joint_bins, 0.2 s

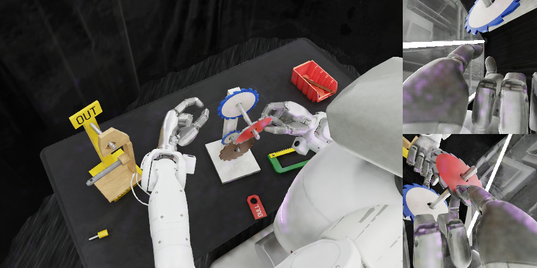R joints 1 -40 53 113 -79 -22 22, 355 -28 267, 14 99 8, -98 15 -15, 2, tips -37 -90 191, -38 -97 191, -24 -78 98, -3 -82 92, 18 -87 80. L joints 34 -45 46 88 -49 13 20, 487 81 292, -8 -99 12, 99 -9 -8, 14, tips -42 81 194, -41 101 193, -25 75 101, -5 78 96, 15 81 86. Camera 65 416 960, 44 -35 -83, -61 -80 1

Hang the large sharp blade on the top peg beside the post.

138 132 130 116 133 136 130 0 128 128 128 128 128 128 128 128 128 128 128 128 128 128 128 128 128 128 128 128 128 128 43 128 128 128 128 128 128 128 128 128 128 128 128 128 128 128
